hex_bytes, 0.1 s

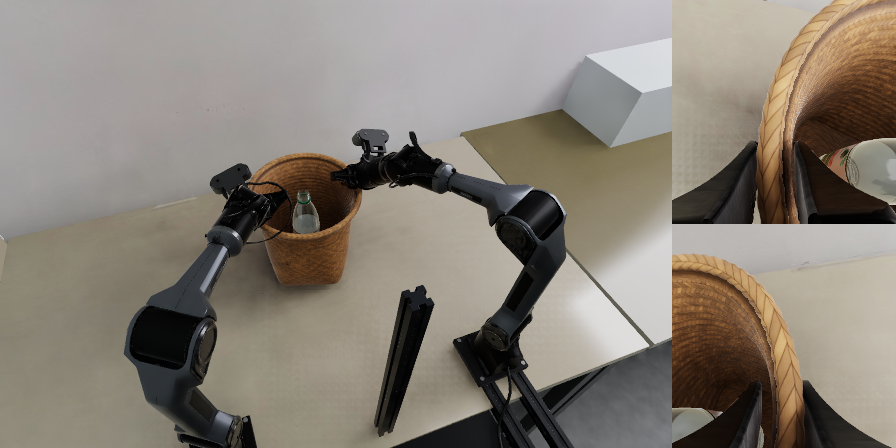R 35 703 771, -47 69 56, 88 31 36, 20. L -177 696 650, -15 75 64, 86 -23 46, 20. Camera 948, 0 75 67, 100 -1 0

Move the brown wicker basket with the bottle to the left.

7E679A806800800800DCA81279D7EB800800800DD8
